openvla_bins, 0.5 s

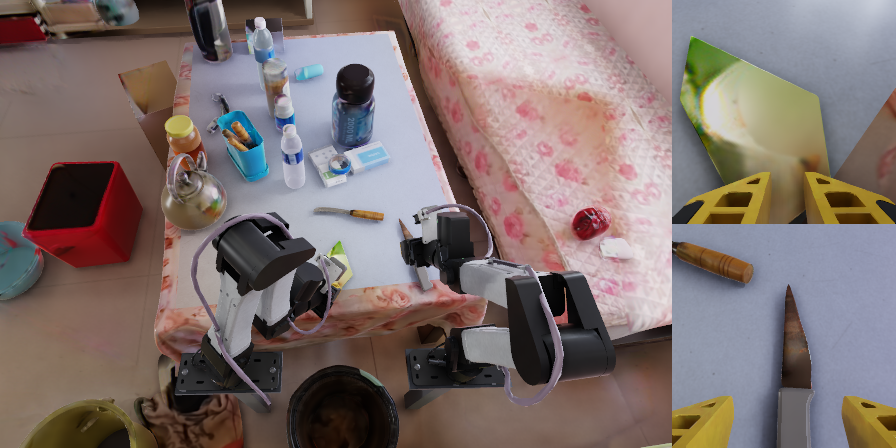R 204 46 942, -18 -18 97, 97 -20 15, 56. L -13 147 956, 50 -14 85, 74 58 -34, 15. Camera 907, 2 -53 -85

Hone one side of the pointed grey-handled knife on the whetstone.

129 135 137 128 129 129 153 128 128 128 127 128 128 39
